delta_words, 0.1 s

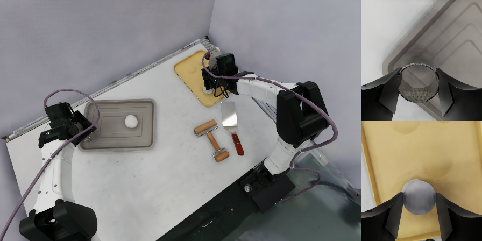R 144 699 478, -29 70 65, 91 -1 42, 52. L -418 699 213, -40 84 38, 69 0 72, 56. Camera 759, 0 93 36, 100 0 0

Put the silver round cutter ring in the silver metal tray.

R left 1 down 2 near 2 tipnear 1 close 15 L left 1 down 11 away 5 tipaway 1 ccw 1 tipleft 1 close 21
